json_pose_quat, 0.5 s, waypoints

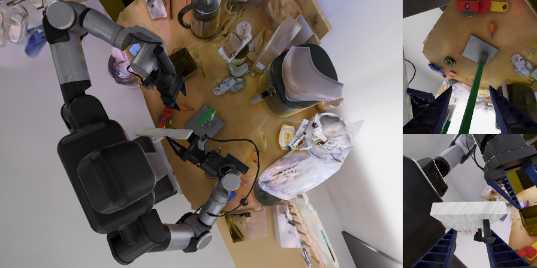R 213 48 324, -45 89 7, 74 41 -54, 46. L 300 150 285, 7 -43 -90, 69 68 -27, 68. Camera 281 -58 1347, 3 5 -100, 90 -44 1
{"right": {"position": [0.213, 0.048, 0.324], "rotation": [0.705, -0.506, -0.457, -0.195], "gripper": 0.046}, "left": {"position": [0.300, 0.150, 0.285], "rotation": [0.114, 0.353, 0.909, -0.192], "gripper": 0.068}}

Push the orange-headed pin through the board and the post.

{"right": {"gripper": 0.000}, "left": {"position": [0.304, 0.169, 0.218], "rotation": [0.113, 0.324, 0.930, -0.135], "gripper": 0.069}}
